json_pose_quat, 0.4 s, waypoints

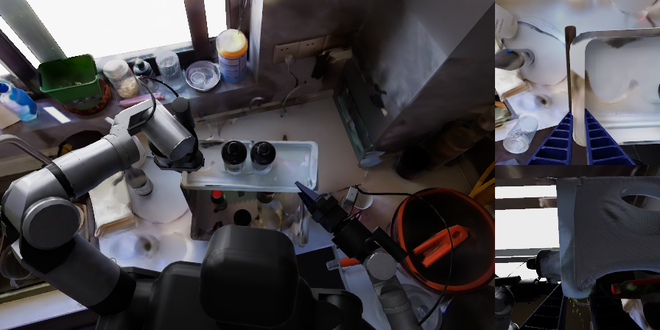R 340 -140 322, 71 71 0, 0 0 -100, 27. L 346 175 334, 11 0 -99, 7 -100 1, 16. Camera 29 -17 1215, 37 2 -93, 10 -99 2
{"right": {"position": [0.340, -0.140, 0.322], "rotation": [0.653, -0.653, 0.272, -0.270], "gripper": 0.027}, "left": {"position": [0.346, 0.175, 0.334], "rotation": [0.001, 0.998, 0.033, 0.053], "gripper": 0.016}}

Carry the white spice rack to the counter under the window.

{"right": {"position": [0.475, -0.045, 0.320], "rotation": [0.672, -0.673, 0.221, -0.214], "gripper": 0.000}, "left": {"position": [0.429, 0.266, 0.332], "rotation": [-0.006, 0.992, 0.113, 0.052], "gripper": 0.000}}
